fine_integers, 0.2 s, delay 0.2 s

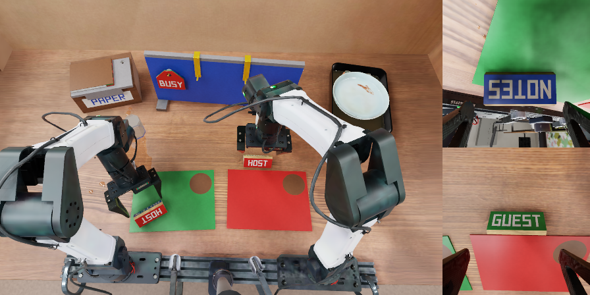R 305 -110 90, 0 0 -100, -2 -100 0, 94. L 157 207 56, -44 -27 -86, 53 -85 0, 94. Camera -47 1 799, 45 0 -89, 1 -100 1
30470,-11013,9035,-31365,360,71,9434,15738,20670,5647,27848,7981,-7687,9384

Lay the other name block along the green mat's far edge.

30470,-11013,9035,-31357,386,49,9478,15743,20548,5179,27822,8033,-7548,9480
